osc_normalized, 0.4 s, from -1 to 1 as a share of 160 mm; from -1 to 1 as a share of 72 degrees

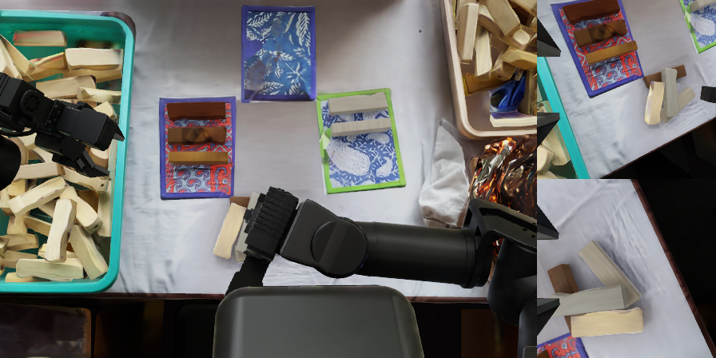R 259 21 124, 8 -4 -100, 41 91 0, 55. L 373 296 194, -15 -41 -90, -94 34 0, 54. Camera 146 33 1171, 19 0 -98, 0 -100 0

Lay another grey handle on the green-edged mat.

[-0.109, 0.270, -0.241, -0.024, -0.062, 0.092, -0.04, -0.001, 0.001, 0.001, 0.002, 0.000, -0.001, -0.03]
